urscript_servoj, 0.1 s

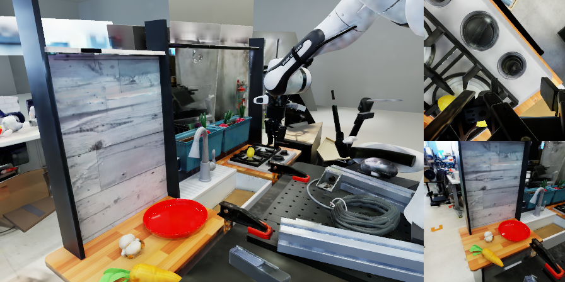R joints -67 63 30 -81 -38 135 -73, 511 -483 105, 0 0 -100, -76 65 0, 52. Camera 107 522 440, 56 -78 -29, -81 -58 0
servoj([-1.1710, 1.1006, 0.5149, -1.4223, -0.6665, 2.3504, -1.2807])
rq_move(104)

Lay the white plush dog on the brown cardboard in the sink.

servoj([-1.1702, 1.0968, 0.5151, -1.4312, -0.6671, 2.3541, -1.2716])
